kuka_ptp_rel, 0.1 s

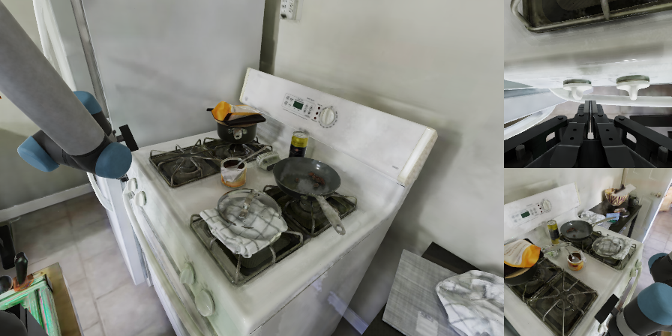R joints -147 -68 134 -175 -85 39, 326 395 9, 22 24 -95, -6 -97 -25, 1. Camera 221 -357 492, 55 64 -54, 78 -62 7

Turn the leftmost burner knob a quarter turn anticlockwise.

GRIP(0.4)
